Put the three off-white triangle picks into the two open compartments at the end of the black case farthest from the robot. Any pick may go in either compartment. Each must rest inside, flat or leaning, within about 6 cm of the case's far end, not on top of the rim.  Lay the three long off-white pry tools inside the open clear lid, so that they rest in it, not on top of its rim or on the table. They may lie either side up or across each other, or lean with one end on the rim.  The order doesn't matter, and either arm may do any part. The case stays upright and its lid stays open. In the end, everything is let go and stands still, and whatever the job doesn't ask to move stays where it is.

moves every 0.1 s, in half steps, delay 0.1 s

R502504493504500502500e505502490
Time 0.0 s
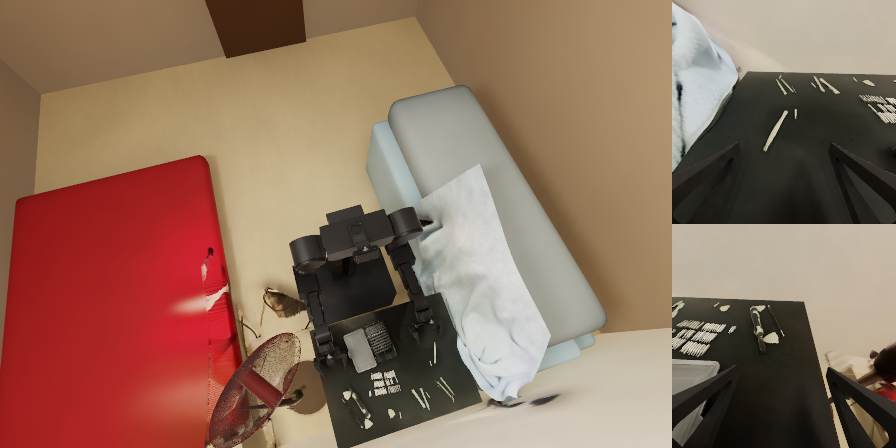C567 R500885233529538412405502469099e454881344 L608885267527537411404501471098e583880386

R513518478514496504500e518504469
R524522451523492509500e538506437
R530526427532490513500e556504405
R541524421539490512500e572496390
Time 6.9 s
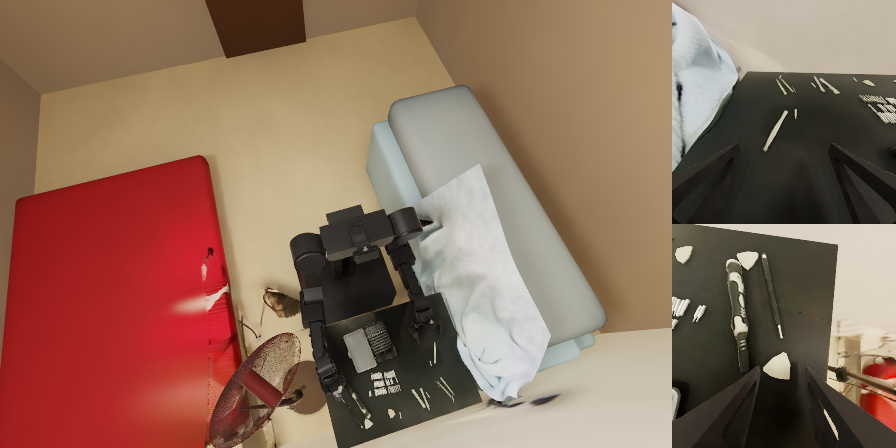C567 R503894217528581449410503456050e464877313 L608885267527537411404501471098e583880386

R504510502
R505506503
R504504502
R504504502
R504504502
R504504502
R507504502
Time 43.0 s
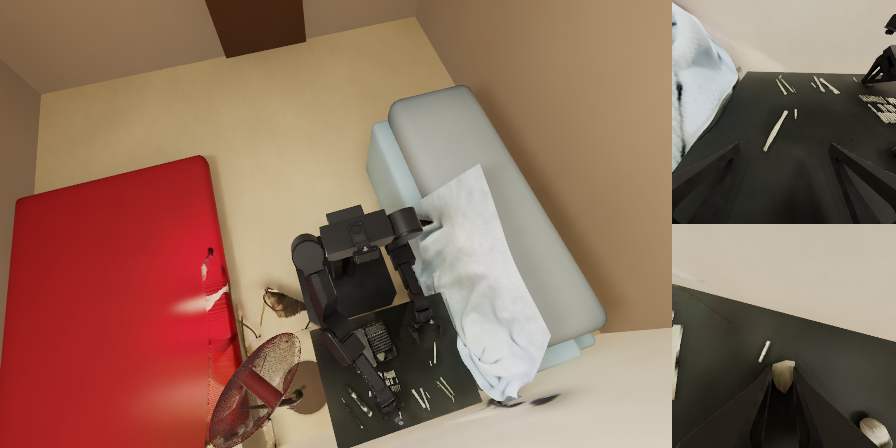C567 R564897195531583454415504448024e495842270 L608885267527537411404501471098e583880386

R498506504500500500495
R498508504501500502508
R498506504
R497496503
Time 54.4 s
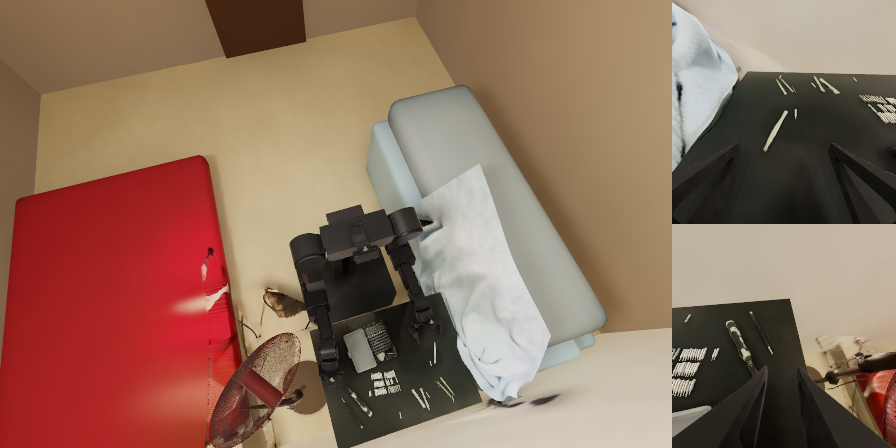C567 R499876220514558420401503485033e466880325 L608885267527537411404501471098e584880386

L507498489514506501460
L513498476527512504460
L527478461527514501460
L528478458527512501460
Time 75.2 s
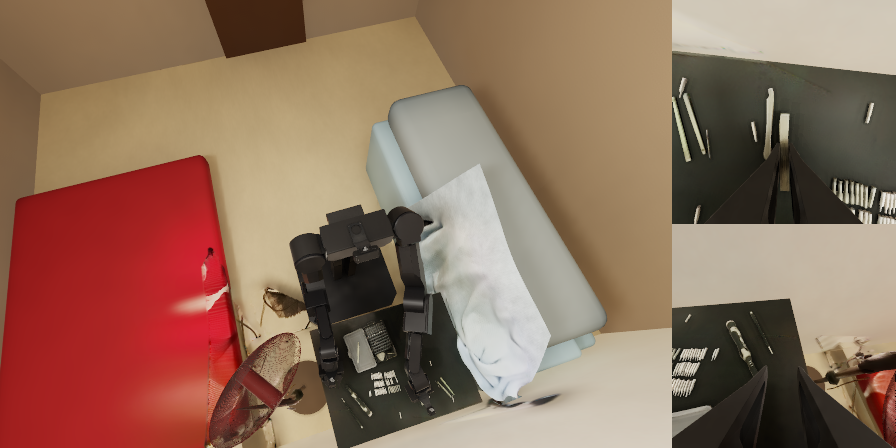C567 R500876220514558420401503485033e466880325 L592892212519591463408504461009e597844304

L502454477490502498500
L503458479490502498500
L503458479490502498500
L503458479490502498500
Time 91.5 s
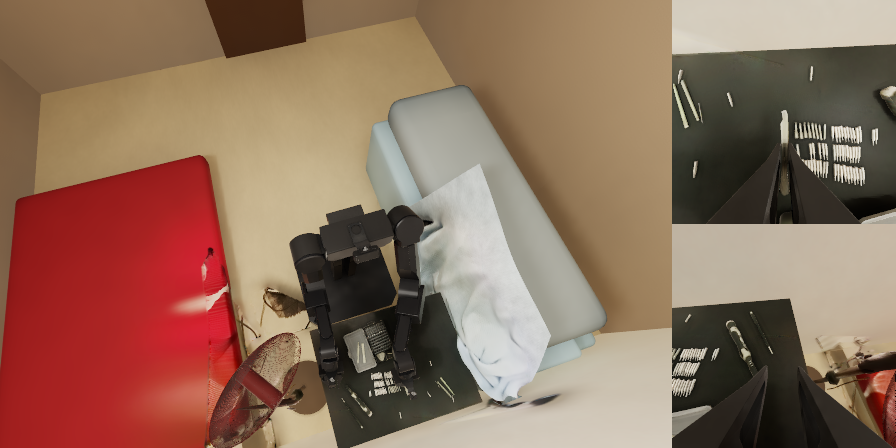C567 R500876220514558420401503485033e466880325 L575882224515587452403504476008e594859317

L423508549497510503500
L444512536500506503500e496514514
L439508533501508504500e495508510
L437498534497510500500
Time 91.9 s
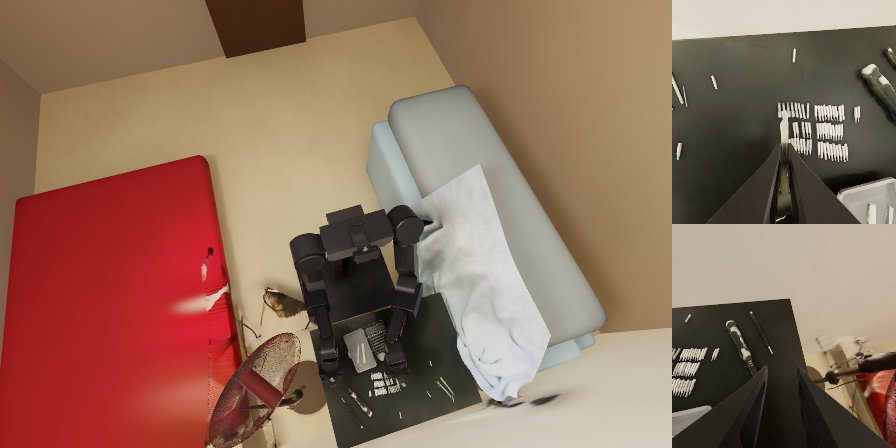C567 R500876220514558420401503485033e466880325 L565883231513586451402503479008e592862321

L434496543496510501500
L446510538501508504500
L444512536503508503500
L436502539498508501500e485508504
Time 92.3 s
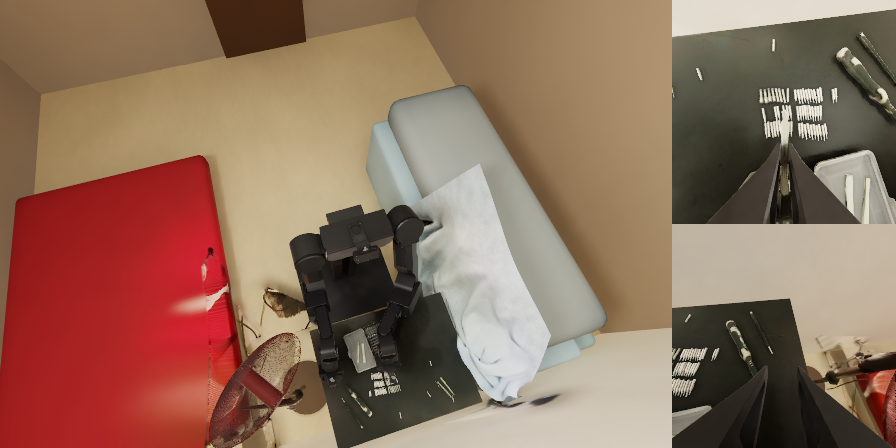C567 R500876220514558420401503485033e466880325 L557882237512585449401504484008e591864323

L414502547498512504500e480510507
L436508536500510503500
L446508535500506503500
L437504540500506503500
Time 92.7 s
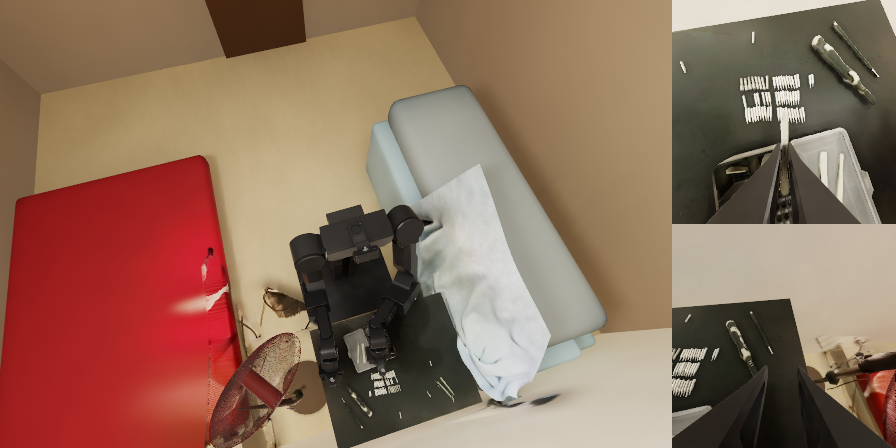C567 R500876220514558420401503485033e466880325 L548882243510584446401505488008e588865323

L415504551500510506500e470512507
L436506536501508504500e480506501
L445512531498512501500
L443518535497510503500
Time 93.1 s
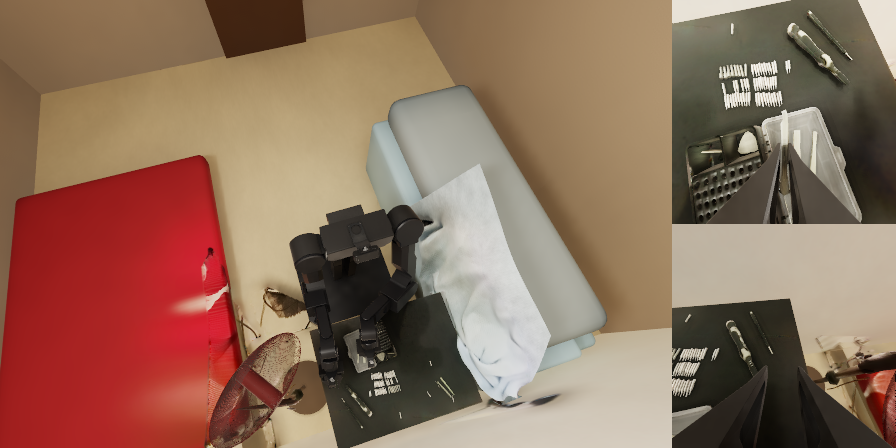C567 R500876220514558420401503485033e466880325 L537882249508583445400504493008e585866324

L444522539501508504500
L459534526504506505500
L485540507500504503500e499506511
L492538506e502502506
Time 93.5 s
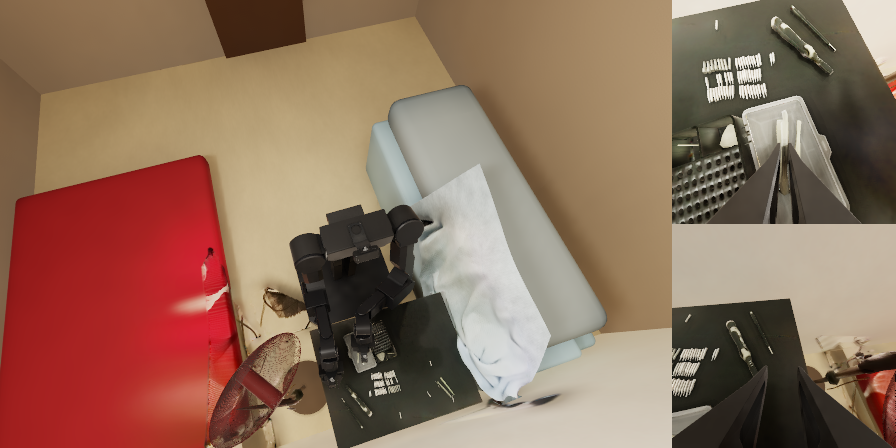C567 R500876220514558420401503485033e466880325 L530885253504581442400502497008e582869327

L499528511506500498500
L505520506506498498514
L502516506504500499513
L502516506504500499509
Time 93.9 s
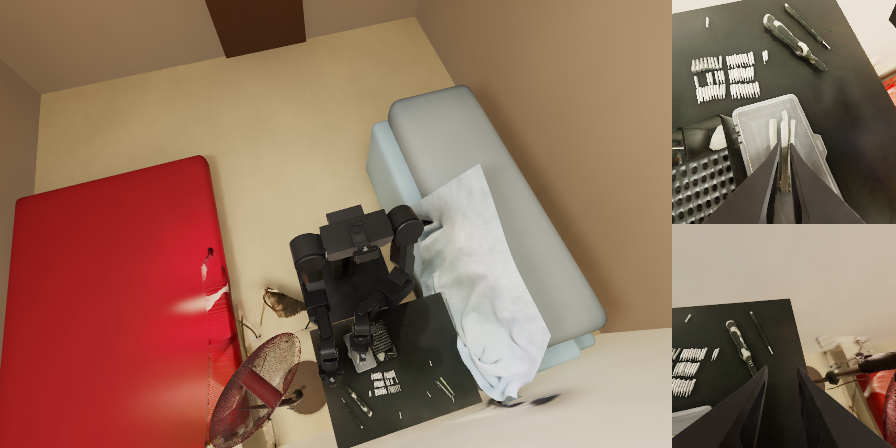C567 R500876220514558420401503485033e466880325 L529886253502581441400502499015e583869327

L502516506
L501514504
L500512506
L498506504
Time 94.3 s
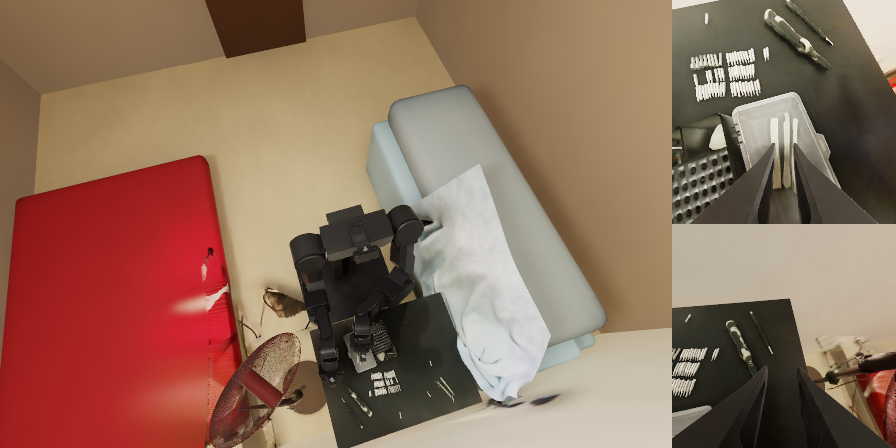C567 R500876220514558420401503485033e466880325 L529888253503582442400502498019e583869327

hold
L500492500
L500482500
L500454497490500501540
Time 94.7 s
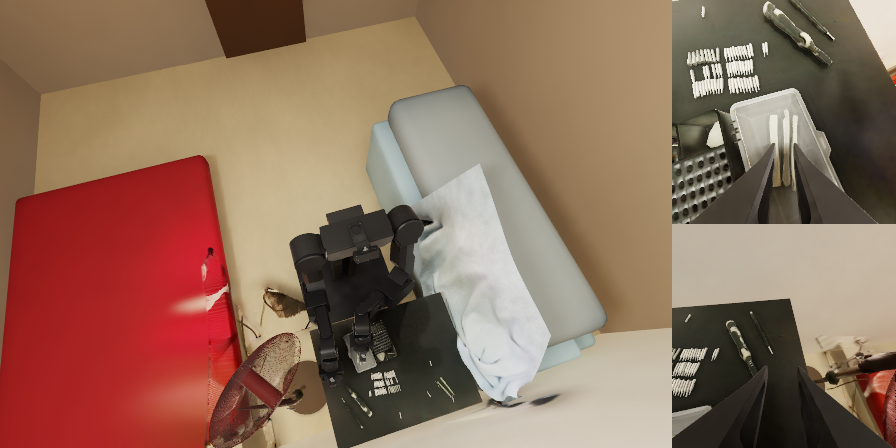C567 R500876220514558420401503485033e466880325 L529889254503583444400502498019e583869327

L499430493479500500540
L512414493469502500527
L526412491462504501508e543488498
L550424494463502500500e560490509
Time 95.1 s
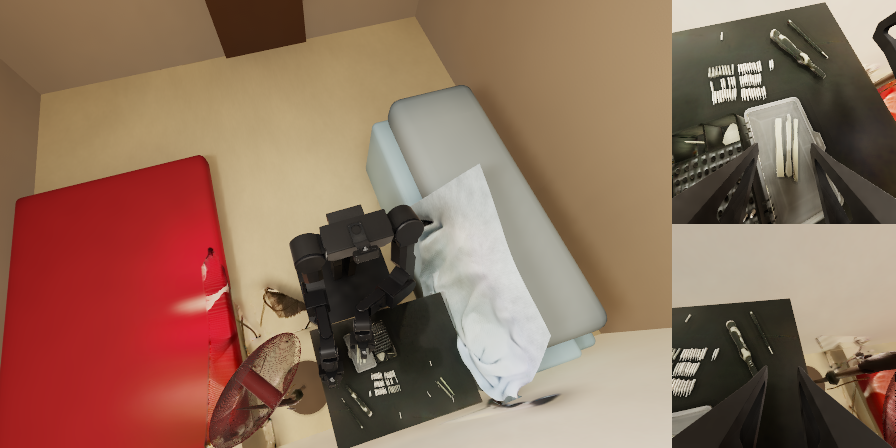C567 R500876220514558420401503485033e466880325 L531880254504576435400503497058e585868328

L558434498469502500500
L534452497480502501500
L510470499491502502500
L497480497
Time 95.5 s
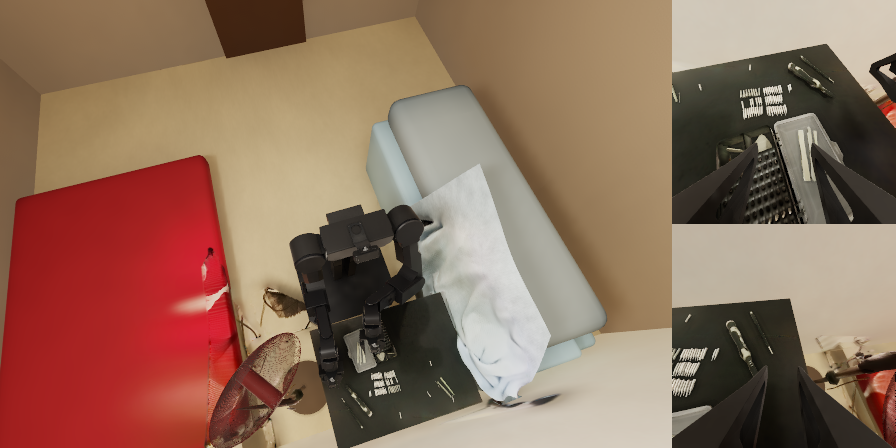C567 R500876220514558420401503485033e466880325 L540873254505565424400505497058e594867330

L495480497
L496480495
L496480495
L496484495
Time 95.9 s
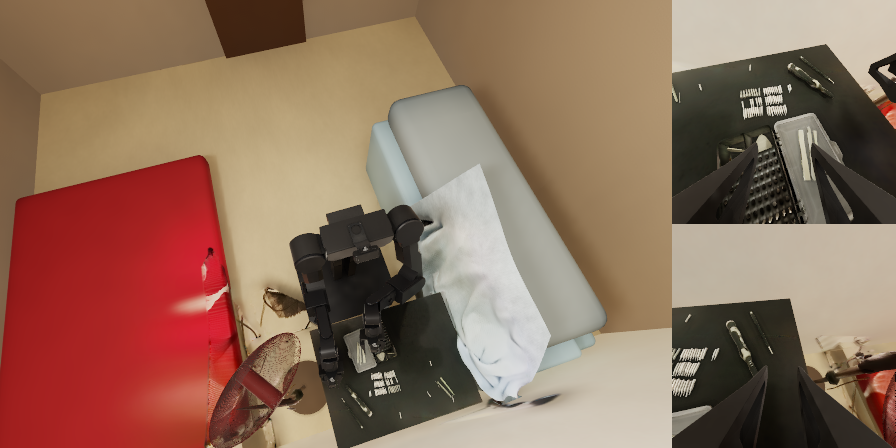C567 R500876220514558420401503485033e466880325 L540872254505565424400504497058e595867330

L496488495
L497492497
L497494497
L499496498
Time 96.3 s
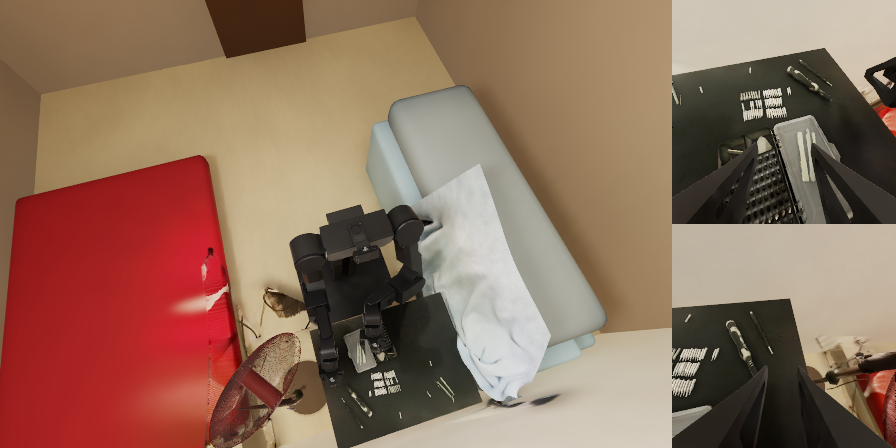C567 R500876220514558420401503485033e466880325 L540871254504564423400504498058e595867330

hold
hold
hold
hold
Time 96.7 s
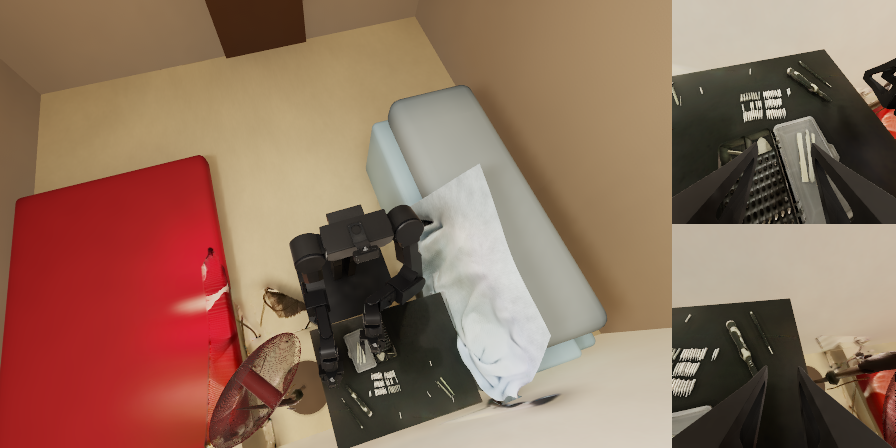C567 R500876220514558420401503485033e466880325 L540870254504564423400503498058e595867330

hold
hold
hold
hold
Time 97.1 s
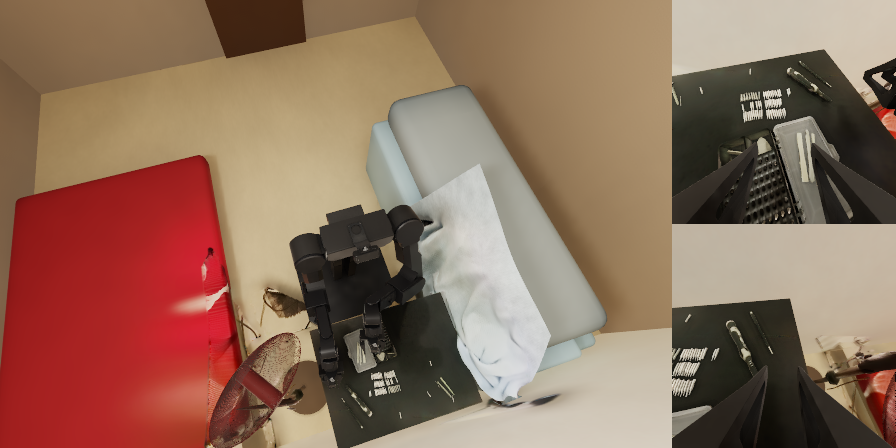C567 R500876220514558420401503485033e466880325 L540870254504564423400503498058e595867330

hold
hold
hold
hold
